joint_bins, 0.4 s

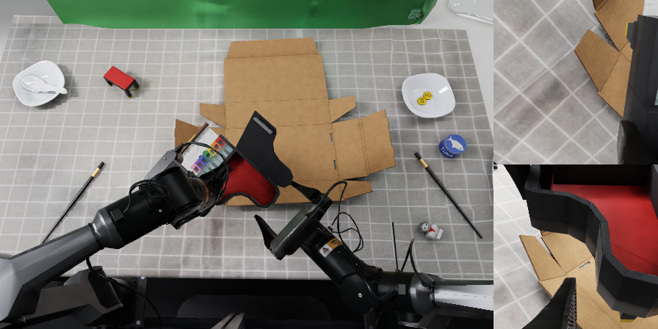R joints 82 68 -18 67 -44 -63, 174 -42 160, 71 61 -34, 70 -65 30, 87. L joints -57 77 -60 10 63 -105, 188 88 154, 25 -11 -96, 70 -66 26, 10. Camera 2 2 856, 34 2 -94, 2 -100 -2

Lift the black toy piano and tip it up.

115 145 120 109 134 143 225 128 128 128 128 128 128 0
